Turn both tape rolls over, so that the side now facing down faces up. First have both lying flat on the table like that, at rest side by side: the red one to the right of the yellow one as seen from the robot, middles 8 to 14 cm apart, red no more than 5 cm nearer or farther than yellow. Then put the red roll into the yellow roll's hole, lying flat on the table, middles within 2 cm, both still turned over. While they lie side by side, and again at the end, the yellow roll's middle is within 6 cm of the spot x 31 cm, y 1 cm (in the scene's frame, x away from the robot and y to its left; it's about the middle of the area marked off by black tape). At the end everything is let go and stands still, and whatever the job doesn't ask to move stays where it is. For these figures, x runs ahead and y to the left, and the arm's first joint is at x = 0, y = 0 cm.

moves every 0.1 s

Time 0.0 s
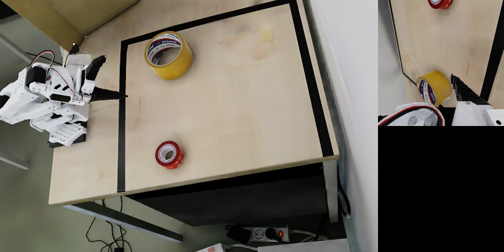C559 R418640341569572505428569494114

R509499505497494501460
R516500510494488503460
R518500514492485504460
R519501515491484503460
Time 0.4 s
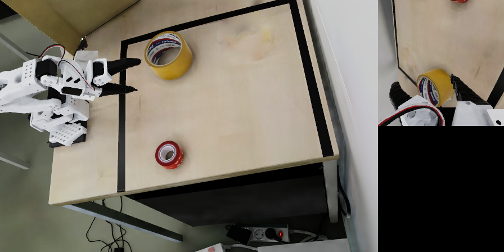C559 R424640344566575509428566478065

R518501515491484503463
R515501515491485503476
R509501510495490502490
R508501509494490501500
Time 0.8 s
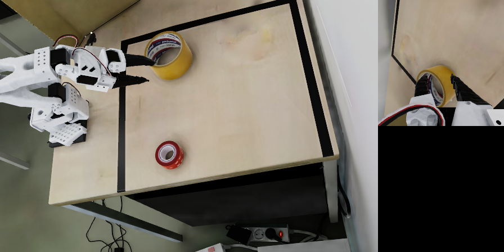C559 R430640349562578512432560458035

R508501510492487500500
R506500508495491500500
R505500506493490500500
R505501507491486499500
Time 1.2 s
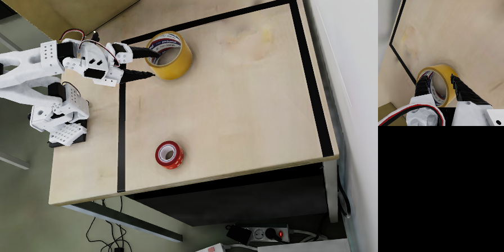C559 R433639351561578514439557444035

R502501505494491500500
R502501505493490500500
R503502506490486500500
R503503506490485500500
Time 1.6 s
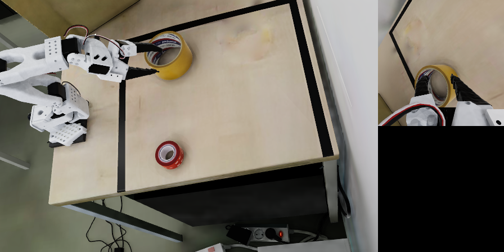C559 R435639353560579515451550429035

R503502506490485500500
R501502504480473501500
R498502503471460501500
R498502501471457501500
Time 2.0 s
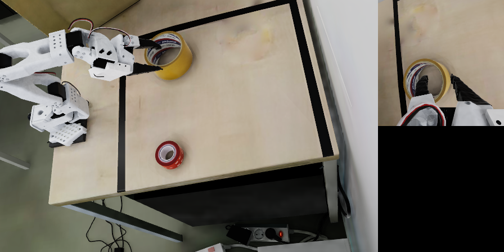C559 R436639355555583514487525404035

R498502501472457502500
R499502500485476502500
R500502500497495501500
R499502500
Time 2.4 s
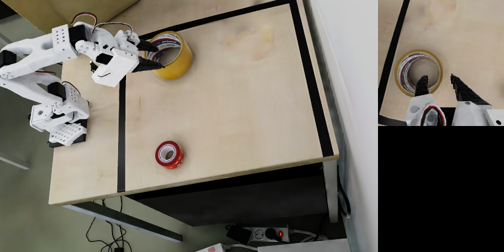C559 R435639355549586512524500403035

R499502500
R499502500
R499502500
R499502500
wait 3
R500508502
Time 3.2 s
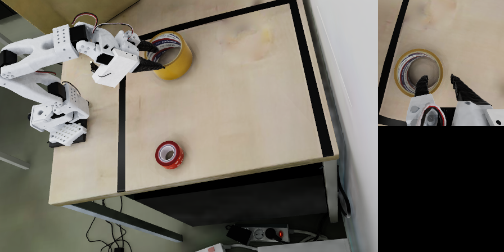C559 R436640355549586512524500403035

R502515504500498500500
R500511504
R499511503
R502512503
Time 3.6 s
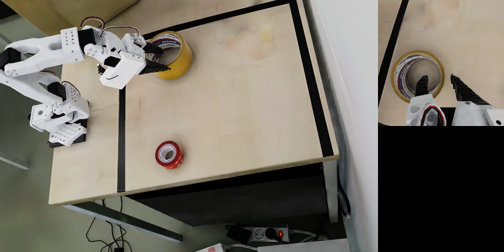C559 R437644356549586513525500403035

R501513502
R499508502
R499506502
R500508502
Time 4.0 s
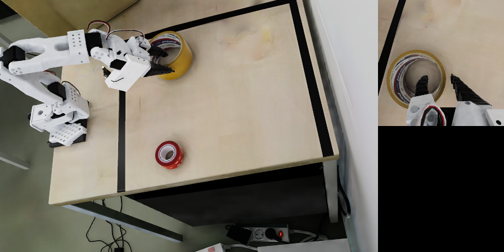C559 R438647356549586513525500403035

R500509502
R500509502
R500508502500499500500
R499506502
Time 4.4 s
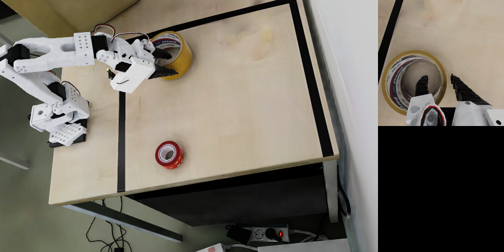C559 R438650357549586513526500403035

R498503502
R499502501
R498502501
R498502501
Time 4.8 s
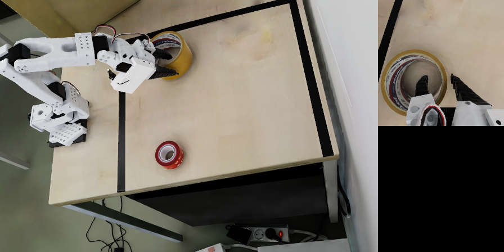C559 R438650357549586513526500403035

hold
hold
hold
hold
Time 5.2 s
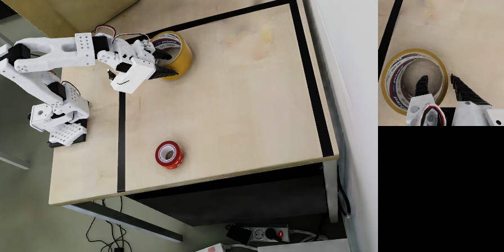C559 R438651357549586513526500404035

hold
R500499502500499500465
R500499503500498500465
R500499504500498500478
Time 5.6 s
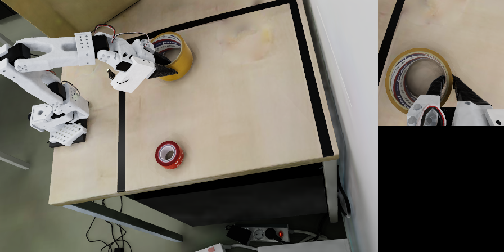C559 R438651358548586514527500404009

R501498504500498499491
R497488499504504496491
R493478493508511493491
R494479491510515492491
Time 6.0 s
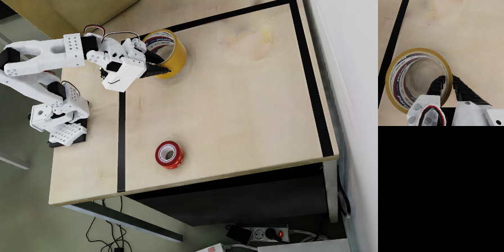C559 R435647357553583516521505402009

R494487491511516495491
R494491490510516497491
R494494491509515498491
R497495494507510498491
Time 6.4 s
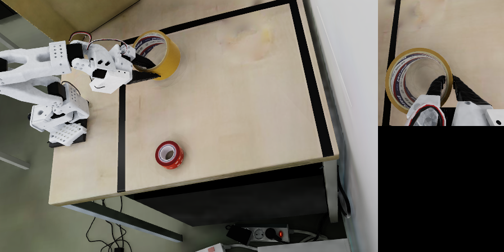C559 R431645354557581515502517401009

R498495495507511499491
R497495494510514500491
R499495496507510499491
R500495497507511499491
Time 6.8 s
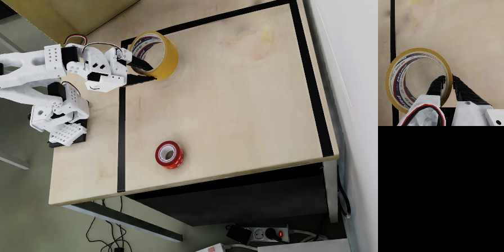C559 R430645353558580515489526404009

R499496496511515500491
R500495496511516500491
R500495496511516500491
R500495496512516500491
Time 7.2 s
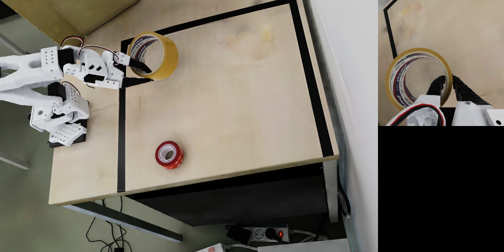C559 R429644352559579515469540414009

R500496496512516500491
R501496497522526499491
R502495499532536499491
R503495500536537498491
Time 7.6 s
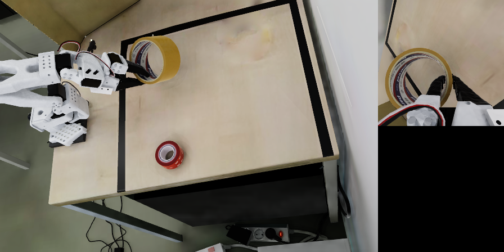C559 R428644351563576516435563458009

R503495500537536498491
R502495500538534500491
R503494501539533500491
R503495501540532500491
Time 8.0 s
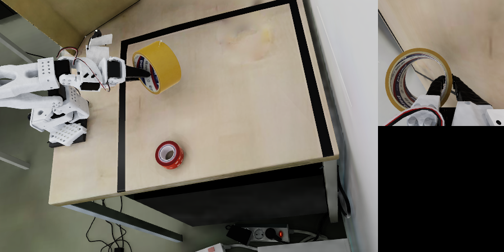C559 R428644351571567520431563536009

R503495501541531501491
R502495501542530502491
R503494501543529502491
R503494501524515499491
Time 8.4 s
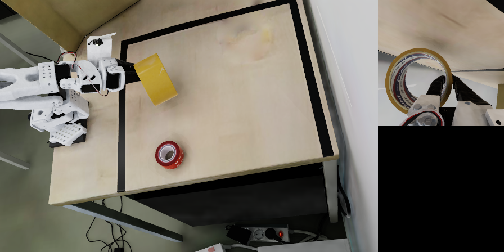C559 R429644351578559523458522588009

R502495501505502497491
R502495501
R502495501
R503494501
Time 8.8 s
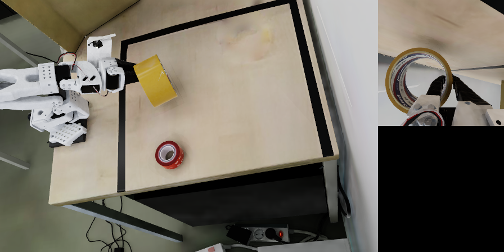C559 R428644351578558523459520589009

R503494501
R502495501
R502496501
R501498500
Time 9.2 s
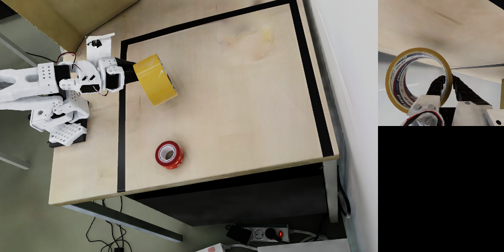C559 R429644351579557523459520589009

R501498501
hold
hold
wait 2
R500504500504503501491
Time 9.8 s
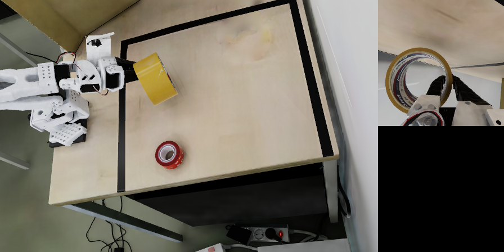C559 R429643351580555524460521589009

R500508501508505501491
R498512500508505503491
R496511499504503504491
R496510499505504504491
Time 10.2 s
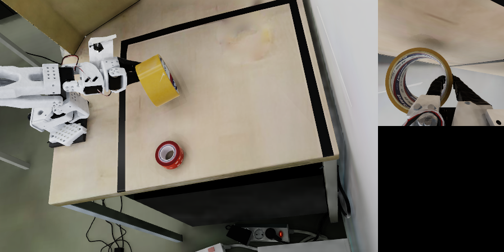C559 R430644351581553524463514592009

R498510500509505503491
R497513500509505504491
R496512500508504504491
R496508499504502503491
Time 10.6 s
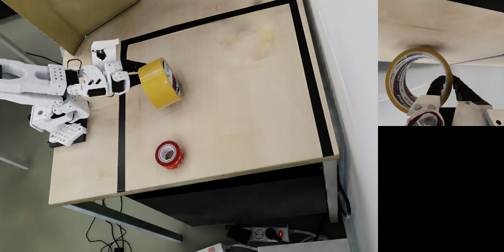C559 R430647352583550525470502595009

R496506499501501503491
R497505499
R497505499
R497505499
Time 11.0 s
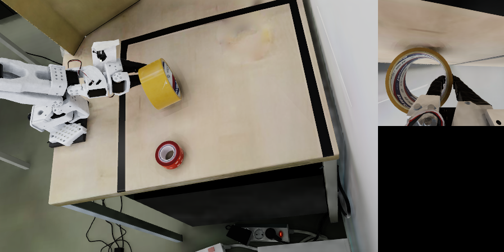C559 R430647352583550525470502595009

R497504499
R497504499
R498502500
hold
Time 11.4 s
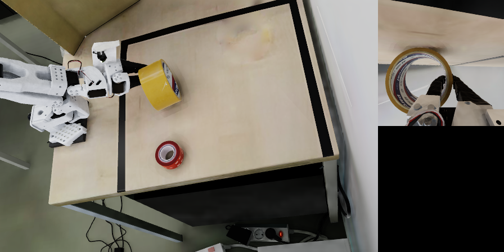C559 R430648352583551525470501596009

R499500502500499500540
R498500505500497500540
R497495504499498503540
R496490501498499506528
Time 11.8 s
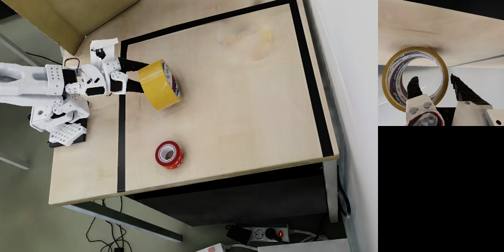C559 R428647353580554527468500595053

R494487499497499508515
R493485499496499509506
R491484498496499512500
R489483497495499515500
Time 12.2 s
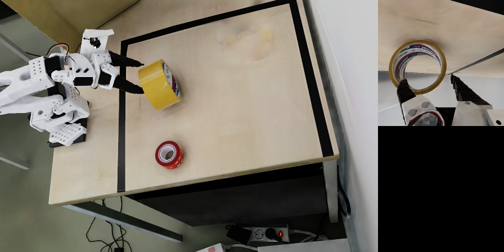C559 R424641352568569524467500594063

R493489498497499508500
R499496500
hold
hold
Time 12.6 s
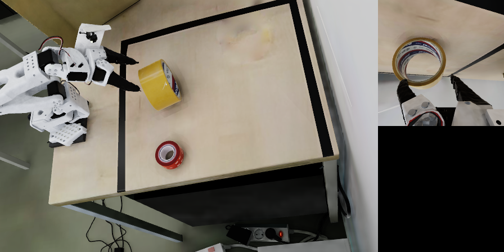C559 R424639352566572523467500594063

R503503500497500507540
R507505500495501514540
R508506500494502518539
R509506500494501518520
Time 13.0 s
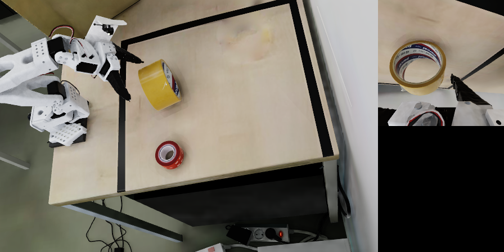C559 R426641353551584518467500594108

R508506501494501517509
R506507501494500517500
R505507501494500517500
R505507501494501517500
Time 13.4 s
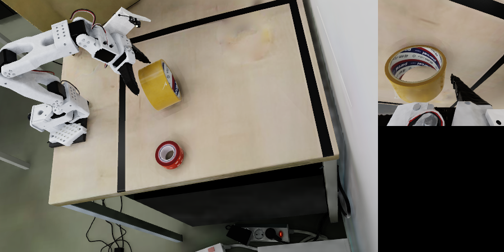C559 R429643354529595510467500594113

R505508500494501517500
R505508500494501516500
R503508499495501515500
R501508499495501514500
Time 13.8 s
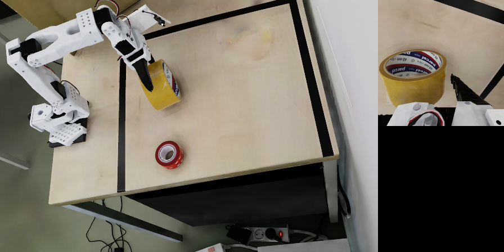C559 R430647354506600502467500594113

R501507498496501511500
R500507498497501509500
R500507497496501510500
R500507497496501512500
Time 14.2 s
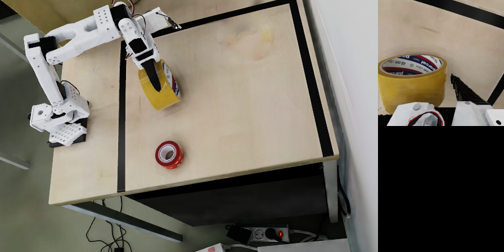C559 R430649354491600497467500594113

R500505498498501507500
R500502498
R500501498
R500501498
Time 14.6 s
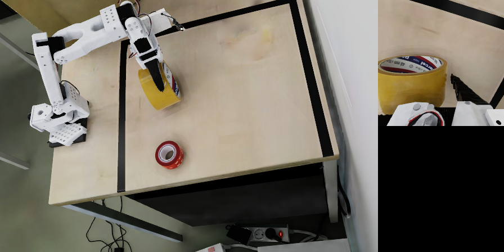C559 R430650354488599496467500594113

R500501498
R499501497
R499501498
hold
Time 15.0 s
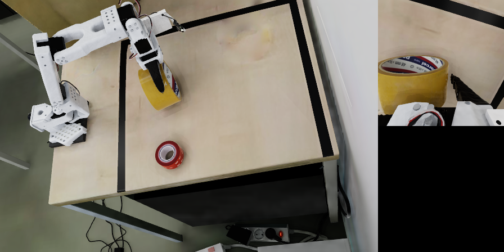C559 R430650354488599496468500595113

hold
hold
R500500498500501501460
R501500497500501501460
R501500497500501500460
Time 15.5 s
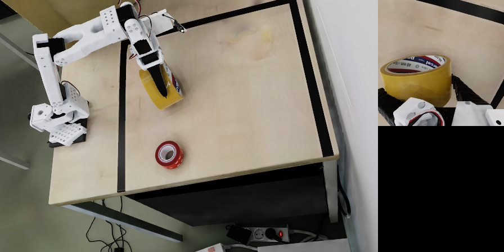C559 R432649353490599496470500595087

R498503498499501502476
R500492500502500494476
R503481501505500485476
R506484501506500481490
